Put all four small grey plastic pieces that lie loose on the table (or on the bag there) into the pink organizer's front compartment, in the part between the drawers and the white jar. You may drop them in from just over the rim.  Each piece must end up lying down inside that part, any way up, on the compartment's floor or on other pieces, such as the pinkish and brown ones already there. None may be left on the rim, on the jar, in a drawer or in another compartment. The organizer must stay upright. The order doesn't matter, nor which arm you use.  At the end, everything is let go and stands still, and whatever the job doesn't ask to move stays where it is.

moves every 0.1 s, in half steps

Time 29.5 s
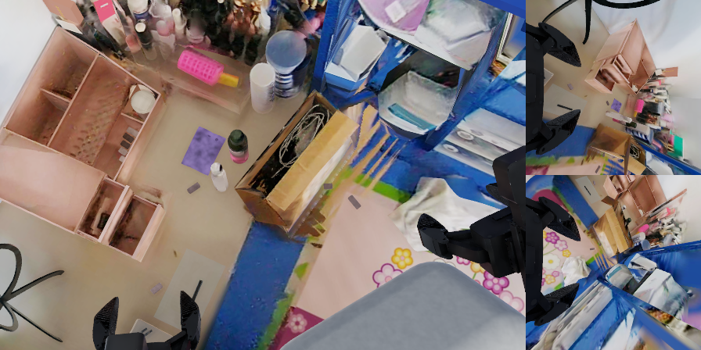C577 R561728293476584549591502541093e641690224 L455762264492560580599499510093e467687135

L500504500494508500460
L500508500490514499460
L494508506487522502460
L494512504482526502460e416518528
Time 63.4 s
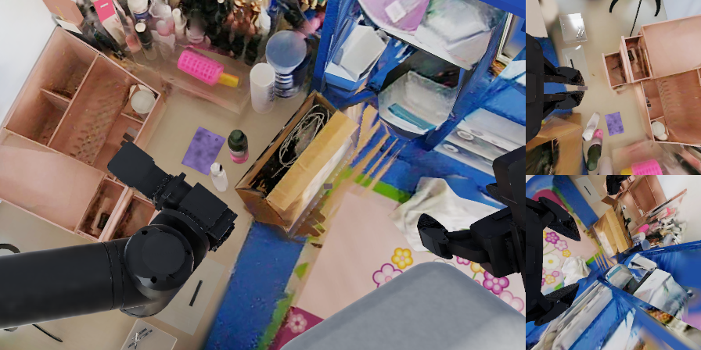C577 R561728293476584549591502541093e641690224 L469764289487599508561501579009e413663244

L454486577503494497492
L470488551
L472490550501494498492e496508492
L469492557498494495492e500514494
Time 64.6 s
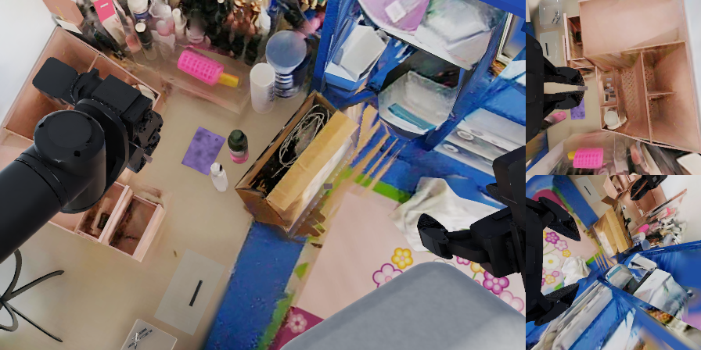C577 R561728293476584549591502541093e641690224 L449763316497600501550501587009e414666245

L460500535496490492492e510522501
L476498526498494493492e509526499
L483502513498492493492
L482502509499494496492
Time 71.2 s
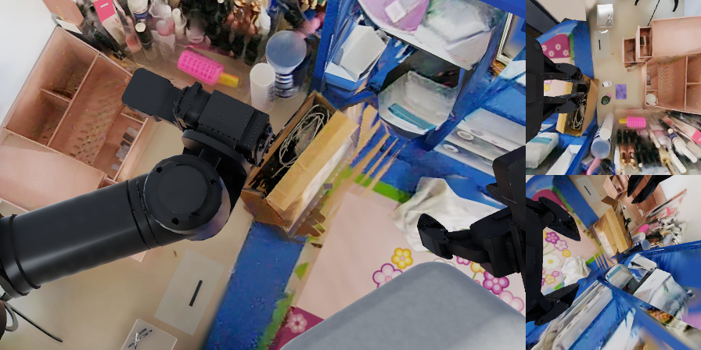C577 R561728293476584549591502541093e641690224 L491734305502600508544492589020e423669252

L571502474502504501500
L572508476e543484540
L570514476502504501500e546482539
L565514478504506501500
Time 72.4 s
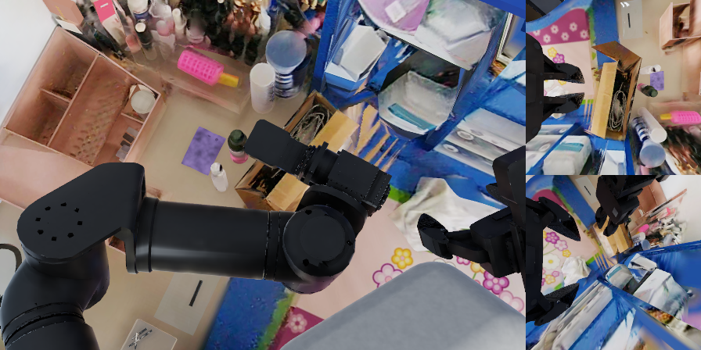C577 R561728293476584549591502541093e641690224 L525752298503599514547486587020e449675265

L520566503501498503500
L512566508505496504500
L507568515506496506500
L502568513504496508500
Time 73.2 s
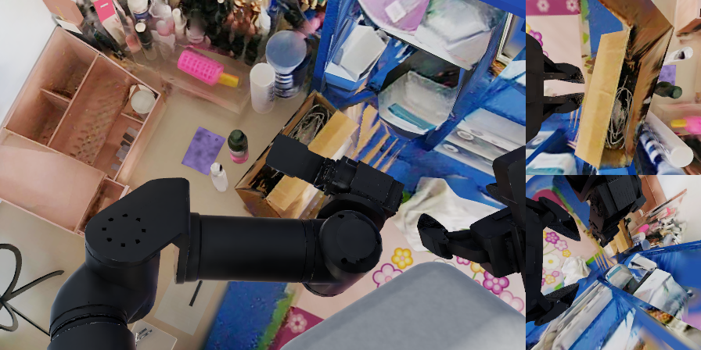C577 R561728293476584549591502541093e641690224 L527772304496598521544483588020e460685262

L495528509502496505500e515526486
L497526503501496503500
L499516508
L498514506501498503500
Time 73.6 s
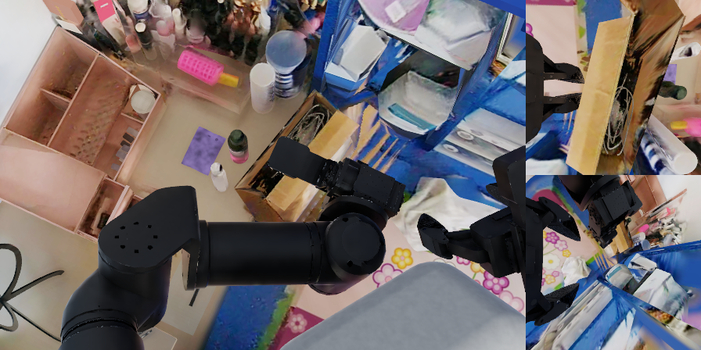C577 R561728293476584549591502541093e641690224 L527776305494597522542483589020e463688260

L496514505
L498516506501498504500
L498514506
L500510500e506514489
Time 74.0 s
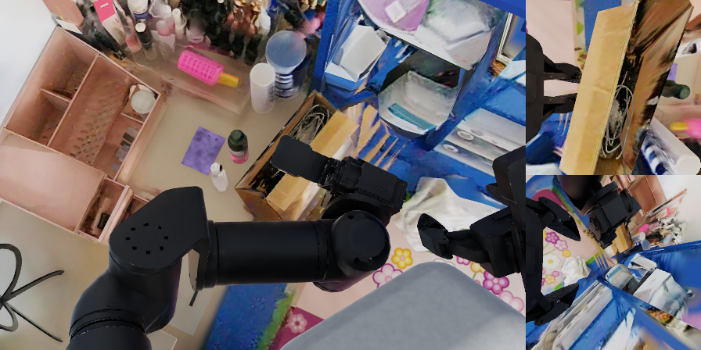C577 R561728293476584549591502541093e641690224 L527778307491597522542483589020e465689260

L498504499e499512491
L497504497
L496502501
L496502501
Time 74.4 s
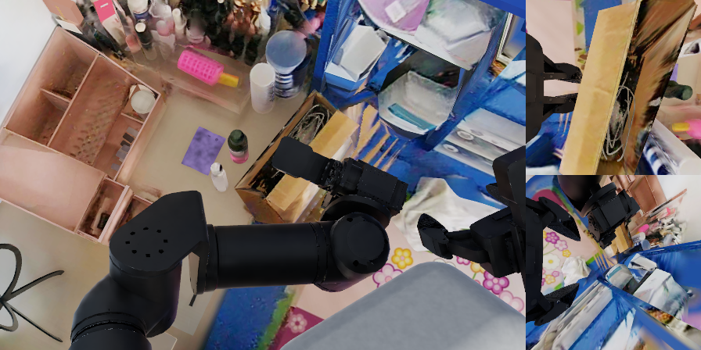C577 R561728293476584549591502541093e641690224 L526779306491597522542484589020e465691259

hold
hold
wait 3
L499508502
L498516506
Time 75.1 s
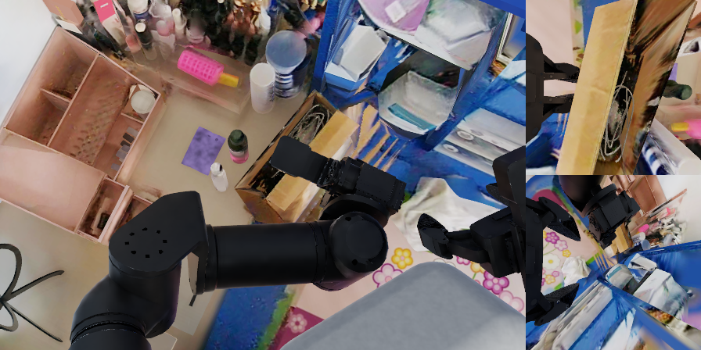C577 R561728293476584549591502541093e641690224 L526780307491597522542483589020e465691259

L496518505
L499514504
L499510502
L501510503e502516488
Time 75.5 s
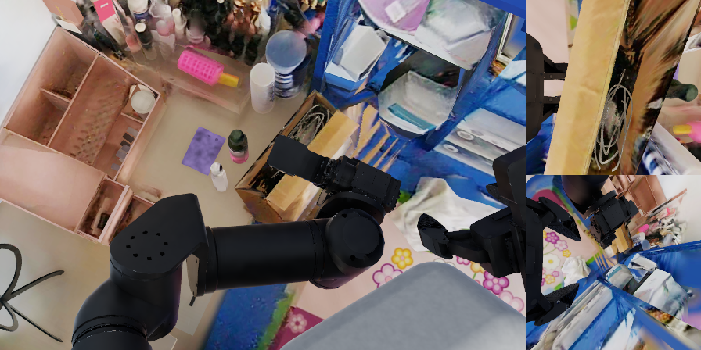C577 R561728293476584549591502541093e641690224 L525782308491597522542483589020e465692258

L502512501e503520484
L499514496
L499508497500500500480
L499504497502500501480
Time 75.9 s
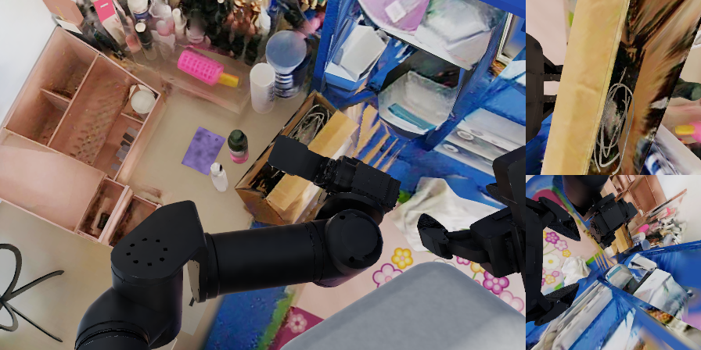C577 R561728293476584549591502541093e641690224 L525783309492597523542483589012e465694256

L499502497500500500487
L499502496500500500492
L499502496500500500492
L501502498500500500492
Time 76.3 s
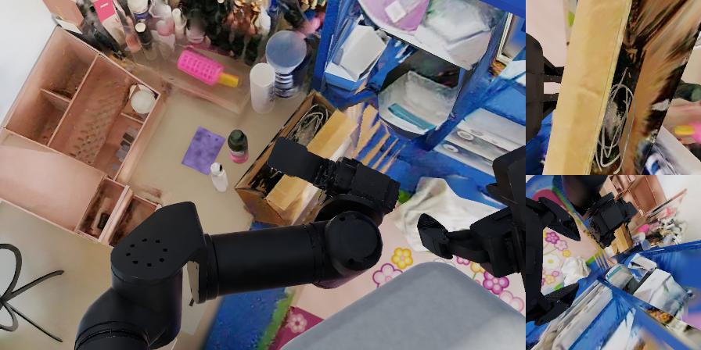C577 R561728293476584549591502541093e641690224 L525784309492597523542482589009e465694256

hold
hold
L499480485497498501492
L497456473497496501492
L493432459500496500492
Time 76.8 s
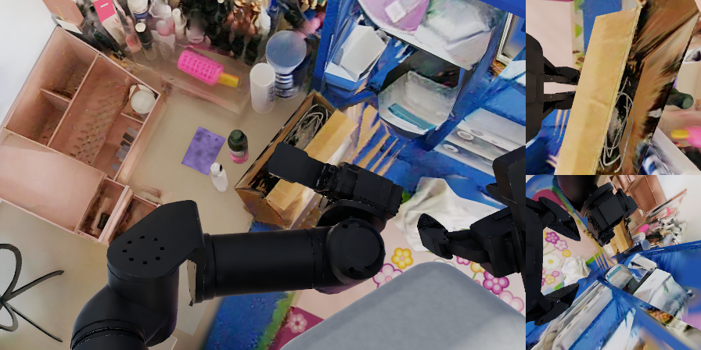C577 R561728293476584549591502541093e641690224 L524779304490597521539485591009e463693257

L487426445498498499492
L484442437497502497492
L479456444499504496492
L475466445497504497492
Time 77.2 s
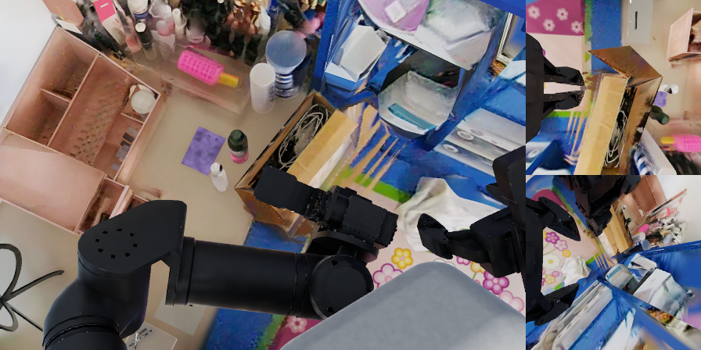C577 R561728293476584549591502541093e641690224 L521768291492598519540486591009e455689258

L469474443497506497492
L465480443496508494492
L460486439493508495492
L452488449496508494492e433478485
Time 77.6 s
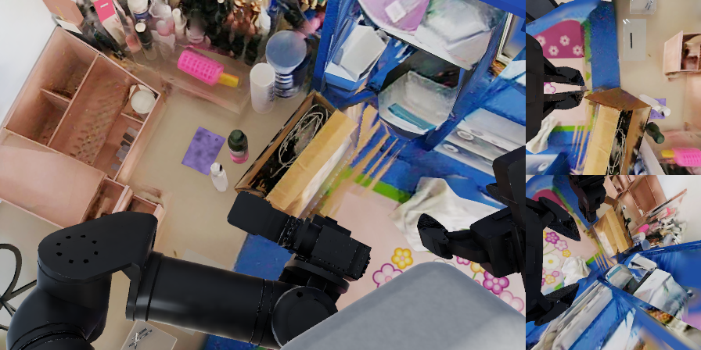C577 R561728293476584549591502541093e641690224 L514765279496599515544488589009e444687256

L444492453496510494492e421476477
L451492466496508494492
L447494477494508494492
L437494486494508494492
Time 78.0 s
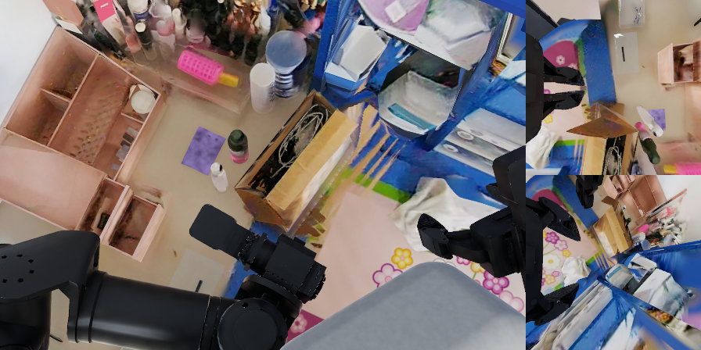C577 R561728293476584549591502541093e641690224 L503765272501599510550491586009e430684249

L454494499e444474472
L453492513499500497492
L443490524497504497492
L444492527
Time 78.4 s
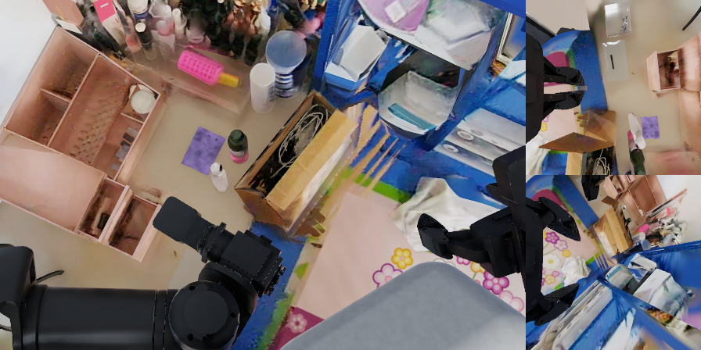C577 R561728293476584549591502541093e641690224 L492765272503600506552493585009e418678242

L448488539501496498492
L446488545
L435486558501496498492
L438484561
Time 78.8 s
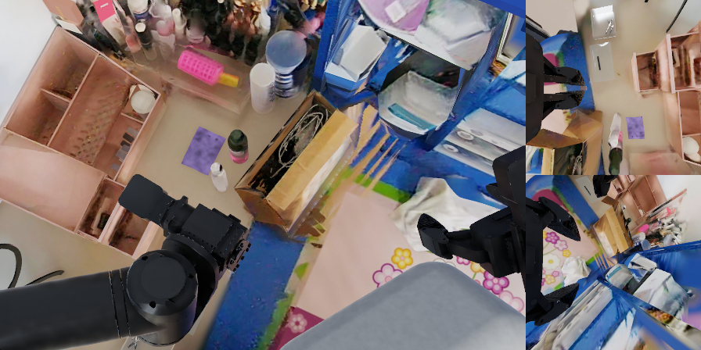C577 R561728293476584549591502541093e641690224 L482764279505600503552494585009e411673237

L441484566502496501492
L442484569501494503492
L444484569501494503492
L444484569501494503492e496500494
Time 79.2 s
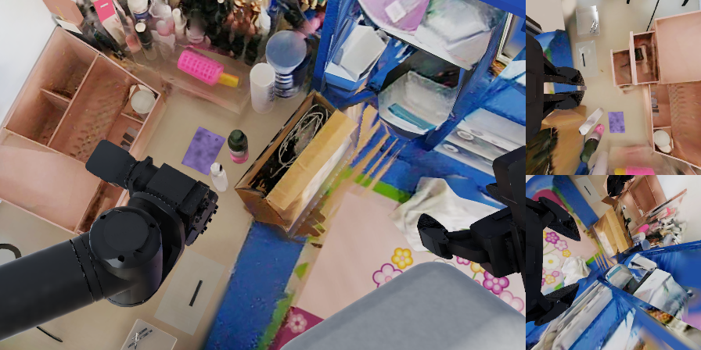C577 R561728293476584549591502541093e641690224 L472762290504600502550496587009e409669236

L447484568501494503492e499506496
L450486565501492503492
L450486565501492503492
L452486566501494503492
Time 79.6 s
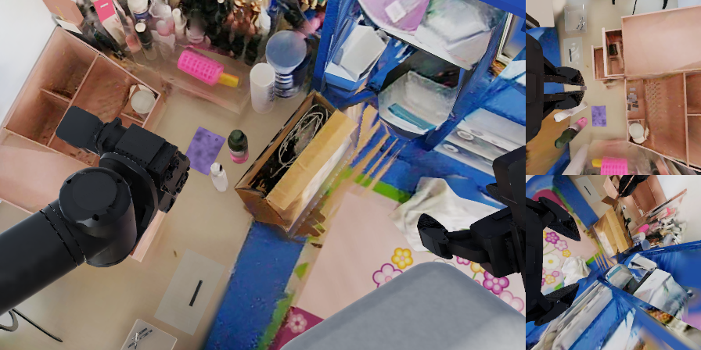C577 R561728293476584549591502541093e641690224 L461761301502600502546498589009e409670236

L447488566503494503492
L447490566502494505492e512508513
L446492564502494505492e516512516
L450500557503494503492
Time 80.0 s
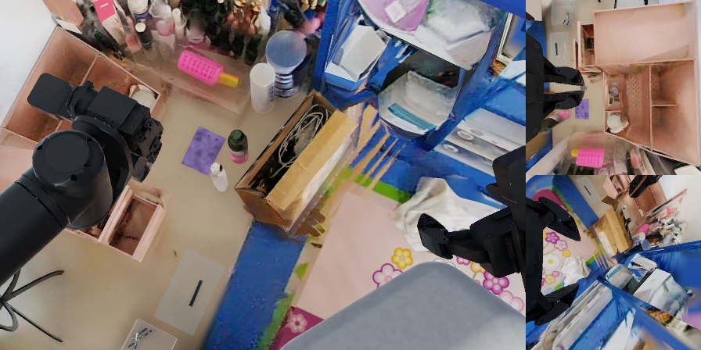C577 R561728293476584549591502541093e641690224 L451760312499600502543499590009e411670239

L450504546501496504492
L456502540501496504492
L468498531
L474502521503498503492
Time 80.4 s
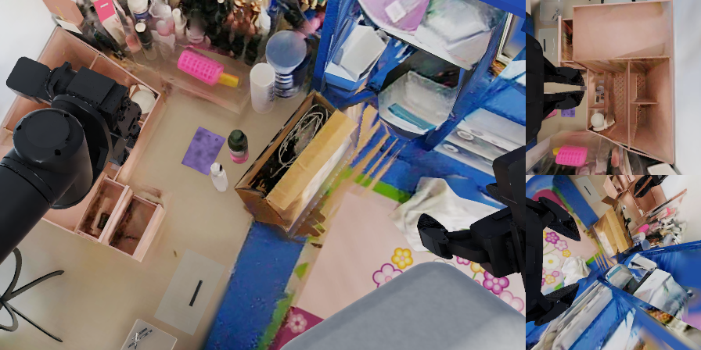C577 R561728293476584549591502541093e641690224 L443762318497600502541500591009e413670242

L478506515
L482506510501500504492
L484504509
L487502508e503510499
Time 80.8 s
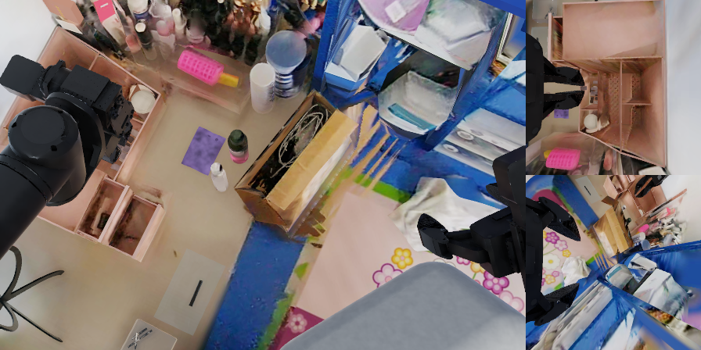C577 R561728293476584549591502541093e641690224 L439764319495600502541501591009e414670242

L487502508e501510496
L489504507502500501492
L488502509
L493498508
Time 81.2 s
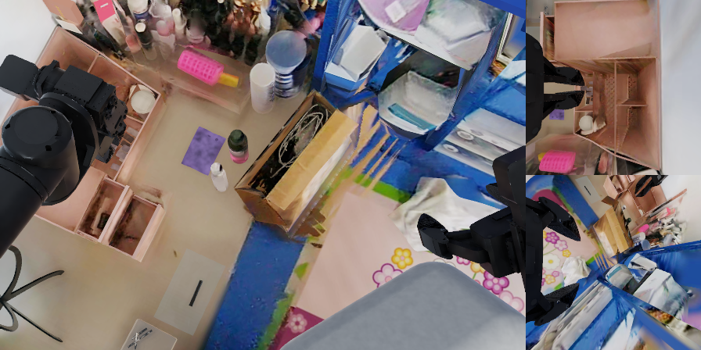C577 R561728293476584549591502541093e641690224 L437765320494600502541501591009e414671242

L497498508
L500496506
L500496506
L502496505
L502496505
L502496505
L501496504
L501498503
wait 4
L501512503
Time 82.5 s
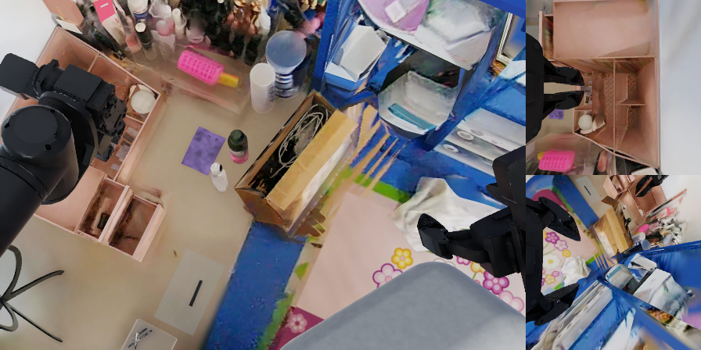C577 R561728293476584549591502541093e641690224 L437765321494600503541500591009e414672242

L503524503
L503540499
L500546494
L499544491
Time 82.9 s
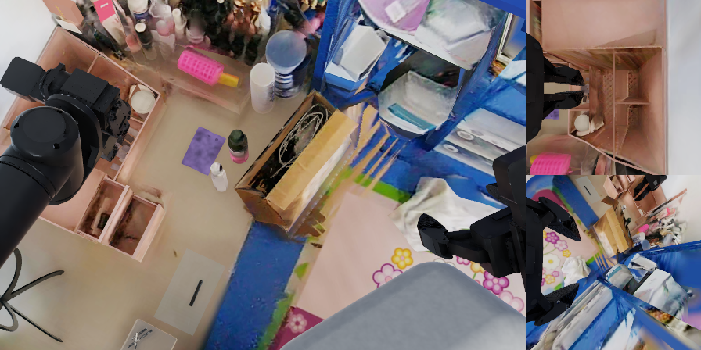C577 R561728293476584549591502541093e641690224 L437771322494600504541499591009e416674243

L499536491
L498530493
L498524493
L498522493
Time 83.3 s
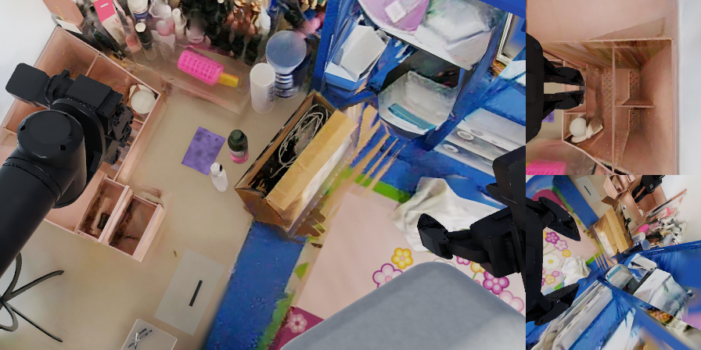C577 R561728293476584549591502541093e641690224 L437775322494600504541499591009e418676244

L500522494e508518496
L500522494e510518497
L502518494
L499510497499500502514
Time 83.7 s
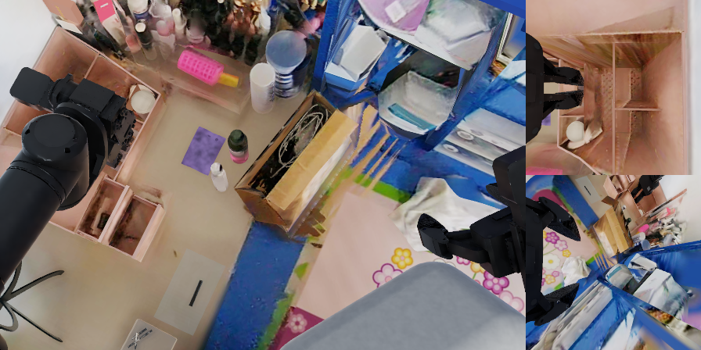C577 R561728293476584549591502541093e641690224 L437778321494600503541500591009e419678244

L499504497499500502506
L499504496
L500504494
L500504494
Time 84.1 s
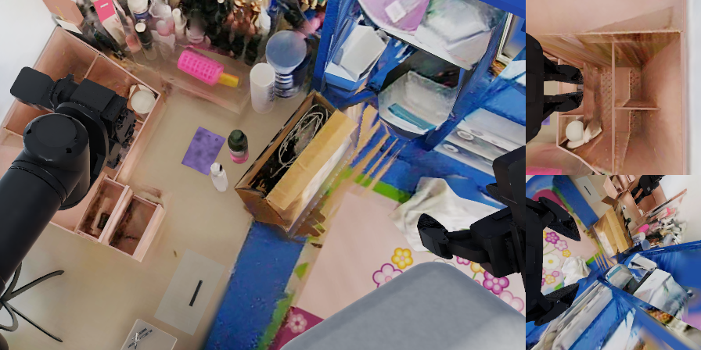C577 R561728293476584549591502541093e641690224 L437778321493600503541500591015e419678244

L500504494
L499504496
L499502497
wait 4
L500476500
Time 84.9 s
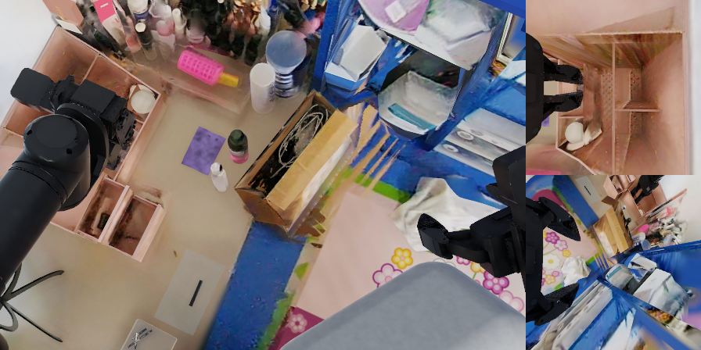C577 R561728293476584549591502541093e641690224 L437778320493600502541501591015e419678244

L500452500
L505430515
L511422523504500501500
L526428530506500506500
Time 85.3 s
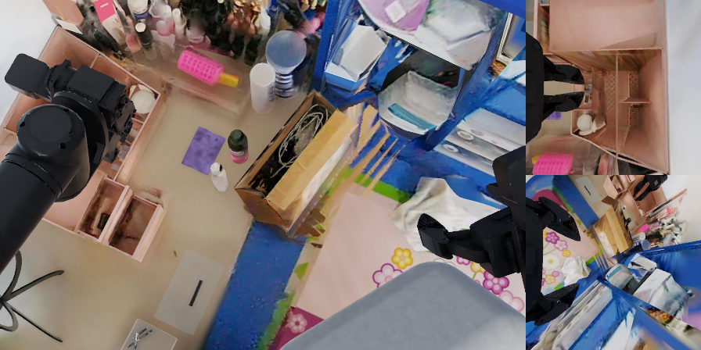C577 R561728293476584549591502541093e641690224 L438767322491600502541502591015e417674244

L534438531507500509500
L539450516509500510531
L534458501509500512531
L526460473507502515524
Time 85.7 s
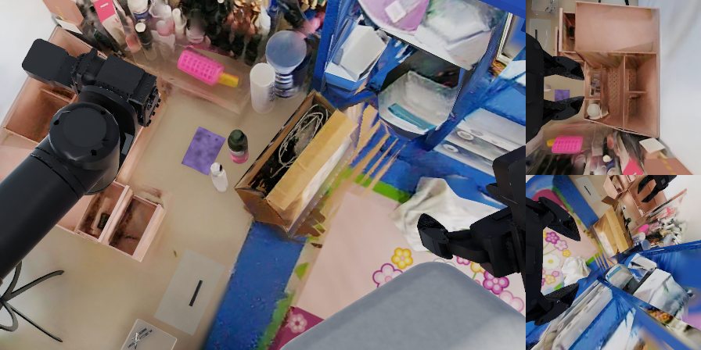C577 R561728293476584549591502541093e641690224 L444757323483598507540500592040e417672245

L523458457508502520509
L515474469507502511500e485480495
L510492489e491482501
L493494502
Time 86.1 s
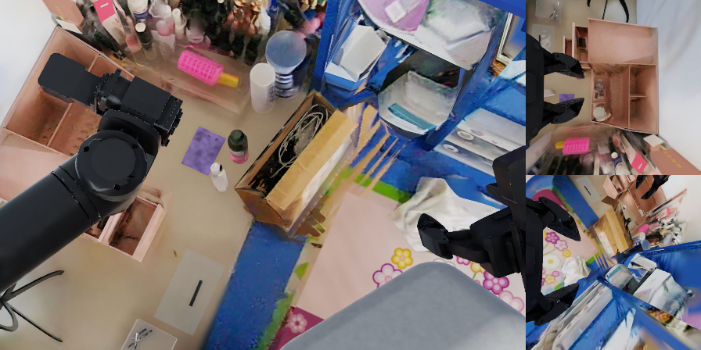C577 R561728293476584549591502541093e641690224 L447753318477597510541500591044e415670244

L497496501
hold
hold
hold
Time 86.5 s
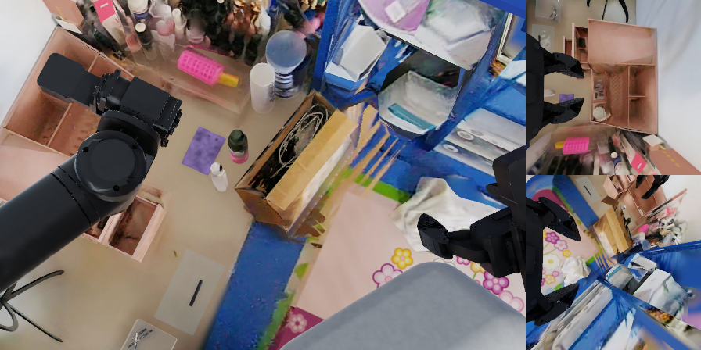C577 R561728293476584549591502541093e641690224 L447753318477597511541500591044e415670244

hold
hold
hold
hold
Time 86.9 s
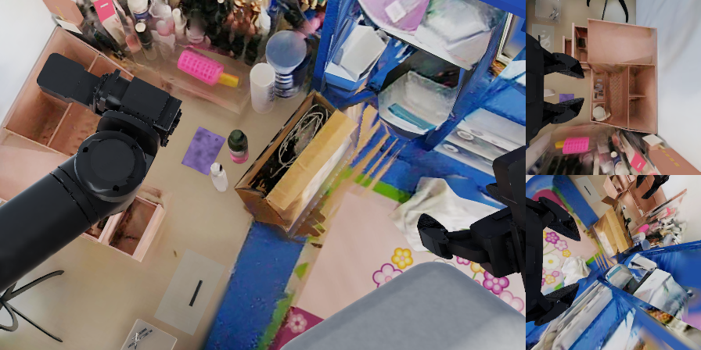C577 R561728293476584549591502541093e641690224 L447753318477597511541500591044e415670243

hold
hold
hold
hold
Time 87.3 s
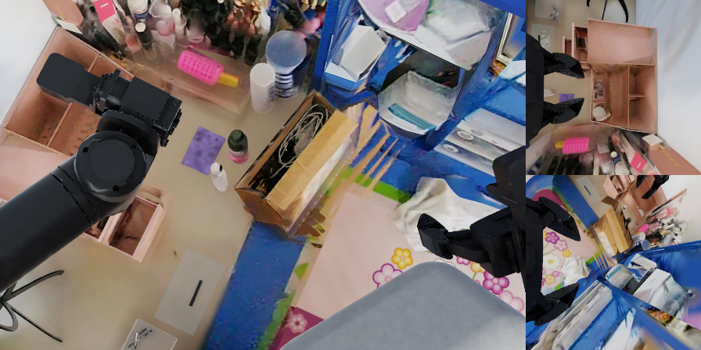C577 R561728293476584549591502541093e641690224 L447753318477597511541500591044e415670243

hold
hold
hold
hold
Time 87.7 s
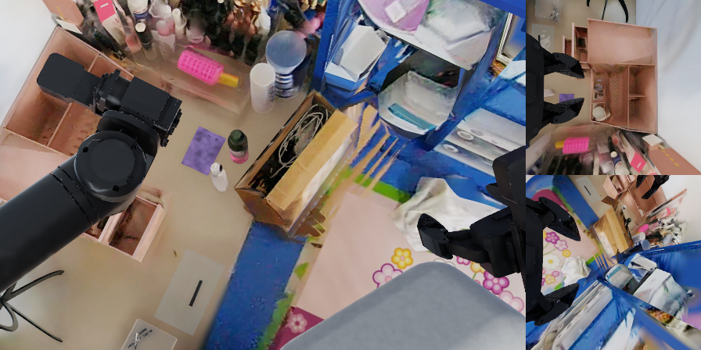C577 R561728293476584549591502541093e641690224 L447753318477597511541500591044e415670243

done
